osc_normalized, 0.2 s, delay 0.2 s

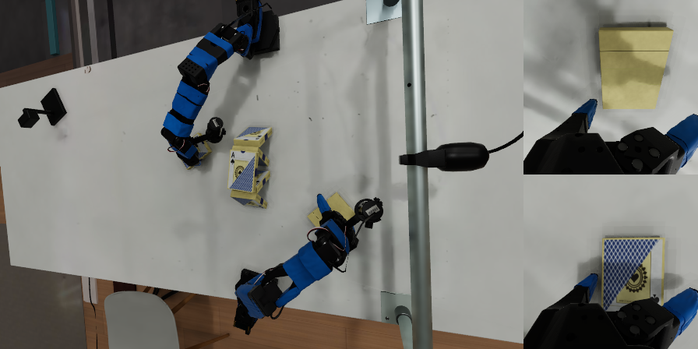R 185 -23 19, 22 36 -91, 57 -80 -17, 85. L -214 109 39, -11 -10 -99, 67 -74 0, 84. Camera -251 -32 645, 36 7 -93, -93 -1 -36

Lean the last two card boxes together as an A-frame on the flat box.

[0.005, -0.007, -0.006, 0.000, 0.000, 0.000, -0.50, 0.000, 0.000, 0.000, 0.000, 0.000, 0.000, -0.50]
